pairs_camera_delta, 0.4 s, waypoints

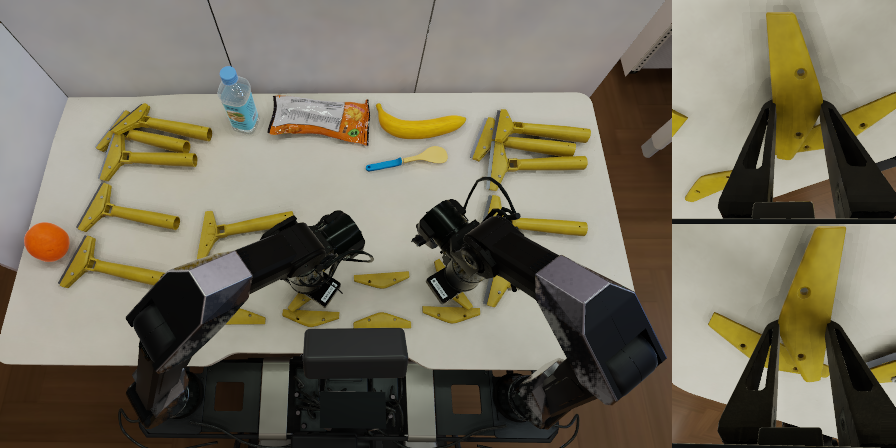R 212 114 836, 2 36 93, 86 -48 17, 29. L -48 121 843, 2 37 93, 82 52 -22, 29. Camera 857, -2 -36 -93

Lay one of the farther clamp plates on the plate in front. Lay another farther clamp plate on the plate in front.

R: position x=+3 y=+8 z=-3 rotation rx=-0.6 ry=-16.2 rz=-42.3 grip=-11 | L: position x=+2 y=+8 z=-5 rotation rx=+1.1 ry=+17.2 rz=+43.0 grip=-11
